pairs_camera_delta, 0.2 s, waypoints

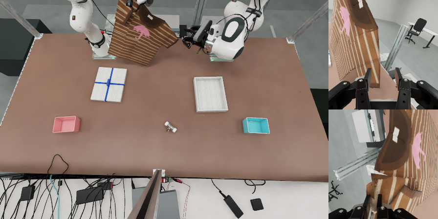R -161 -541 672, -23 -32 92, -20 94 28, 15. L 115 -463 851, -73 -52 45, 57 -82 -5, 46. Camera 1034, 0 -31 -95

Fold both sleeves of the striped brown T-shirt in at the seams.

R: position x=+3 y=+5 z=+2 rotation rx=-0.7 ry=-1.4 rz=+0.5 grip=-14 | L: position x=+2 y=-3 z=+0 rotation rx=-0.9 ry=-1.6 rz=+0.6 grip=+23
